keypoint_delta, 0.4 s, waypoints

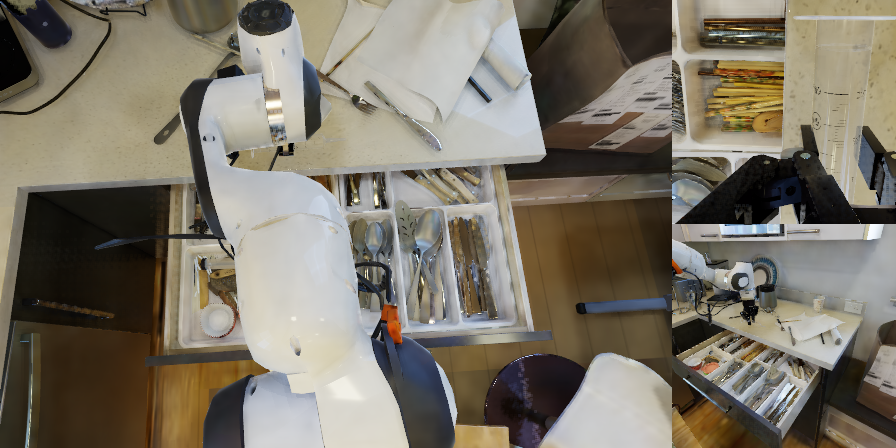R -95 792 404, -2 100 0, -7 -1 100, 30. Camera 858, 0 96 28, 100 0 0

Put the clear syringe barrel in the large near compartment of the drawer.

R500489489502499528507500467
